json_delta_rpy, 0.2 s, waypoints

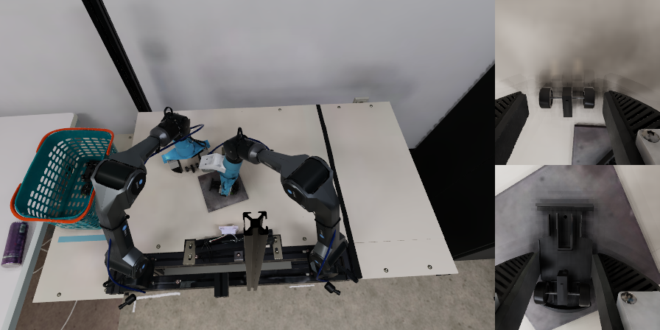R 269 12 165, -1 22 -98, 98 -20 -6, 49. L 353 138 173, 1 1 -100, 35 -94 -1, 68. Camera -172 -49 1061, 50 -2 -86, -5 -100 -1

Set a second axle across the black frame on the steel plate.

{"right": {"position": {"x": -0.5, "y": -0.4, "z": -0.5}, "rotation": {"roll": -0.3, "pitch": 0.1, "yaw": 0.2}, "grip": 0.40}, "left": {"position": {"x": 1.2, "y": 0.6, "z": -8.1}, "rotation": {"roll": 0.2, "pitch": 0.1, "yaw": -0.5}}}
